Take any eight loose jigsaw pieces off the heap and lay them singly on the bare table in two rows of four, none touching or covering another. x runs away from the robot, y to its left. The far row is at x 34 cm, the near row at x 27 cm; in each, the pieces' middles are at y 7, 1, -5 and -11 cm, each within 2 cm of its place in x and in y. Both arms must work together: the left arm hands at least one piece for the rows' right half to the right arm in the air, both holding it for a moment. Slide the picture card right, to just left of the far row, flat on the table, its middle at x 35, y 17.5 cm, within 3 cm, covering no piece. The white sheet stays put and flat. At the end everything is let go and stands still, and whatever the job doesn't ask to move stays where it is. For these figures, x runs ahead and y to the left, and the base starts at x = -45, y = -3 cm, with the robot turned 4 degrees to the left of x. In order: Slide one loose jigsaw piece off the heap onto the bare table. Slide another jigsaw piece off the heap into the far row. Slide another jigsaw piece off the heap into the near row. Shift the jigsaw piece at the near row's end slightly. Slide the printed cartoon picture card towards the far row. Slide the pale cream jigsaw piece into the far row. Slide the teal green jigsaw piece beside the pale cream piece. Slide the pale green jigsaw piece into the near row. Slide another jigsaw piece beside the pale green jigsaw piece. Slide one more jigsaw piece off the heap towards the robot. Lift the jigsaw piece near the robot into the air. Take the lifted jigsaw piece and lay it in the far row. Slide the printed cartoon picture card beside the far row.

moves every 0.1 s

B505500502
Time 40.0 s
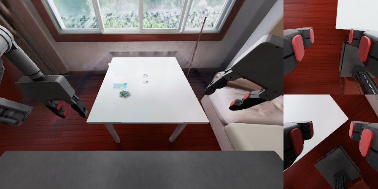C548 R602596334501596527576517438106e654498262 L394637333501600499600499500106e358574303 E500548

L501499502 B510500506
L501499502 B515501510
B518501512
B520501514
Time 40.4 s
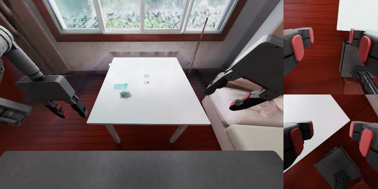C548 R601592329501596527576517437106e653494256 L394633328501600499600499500106e357570298 E500548

B520501515
B520502515
B520502515
B520502516
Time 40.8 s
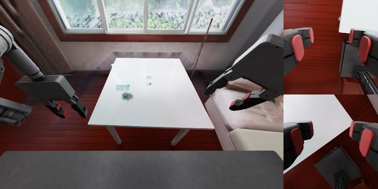C549 R605596329501596527576517437106e657498257 L397637329501600499600499499106e361574299 E500548

B520502516
B520502516
B520502516
B521502515
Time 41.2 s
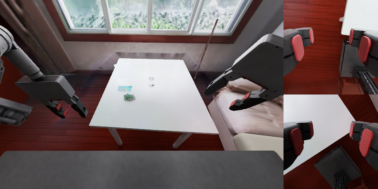C548 R601593330501596527575517437106e652496257 L393634331501600499600499499106e356572302 E500548

B521502515
B521503515
B520503515
B520503515
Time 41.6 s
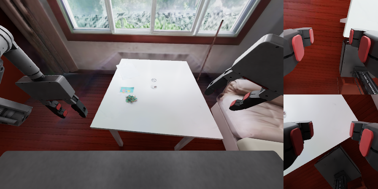C548 R598592330501596527576517437106e650495258 L390634330501600499600499500106e354571300 E500548

B520503515
B520502515
B520502516
B520502516
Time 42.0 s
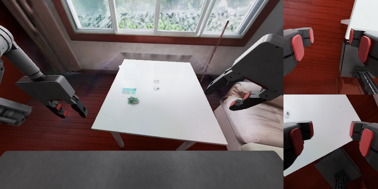C548 R602596328501596527576517437106e654499255 L395638329501600499600499499106e358575300 E500548

B520502515
B521502515
B521502515
B516502512
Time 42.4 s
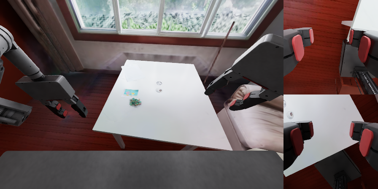C548 R601594330501596527576517437106e653496257 L393635330501600499600499499106e357572300 E500548

B511502508
B506502505
hold
hold
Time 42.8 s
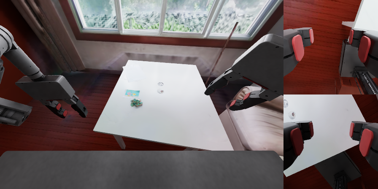C548 R602592330501596527576517437106e653495257 L394634329501600499600499500106e357571299 E500548

hold
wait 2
R497502502501499499500 L503501503501501499500
R495504505501499498500 L506501505501502498500
R488508511503497496500 L513502512503504497500e489490495
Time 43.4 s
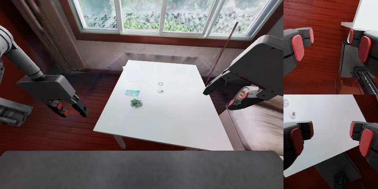C548 R600593330502596528577516438106e652494258 L395634330502600500600498498106e357571299 E500548

R483511516504496494500e469478502 L519503519505507495500e487490494
R475516523506494491500e452471506 L527504526507510493500
R469519528508493488500 L533505532508511491500
R461524534510490486500 L541507538510514489500
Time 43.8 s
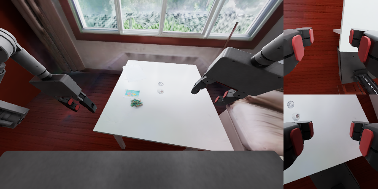C548 R588600341513591539584510447106e631485264 L408636343515598510597487481106e355572297 E500548

R457528539511488485500 L546508542512516488500
R454529542511487485500 L550509541513518486500
R453529543511486485500e408504522 L551509539513518485500
R454529544512484486500e413512516 L551510533514519485500
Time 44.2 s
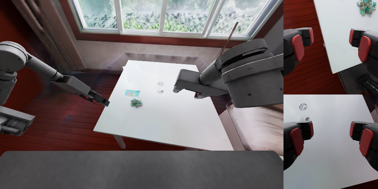C548 R570612359522580556593499464106e598484274 L428639359538590521585475453106e356583293 E500548

R454528544513482486500 L552510528515520485500
R456526543513480489500 L551511520515521484500
R457524543514478492500 L552511514515521483500
R461521540515476495500e480533530 L549511505514521483500
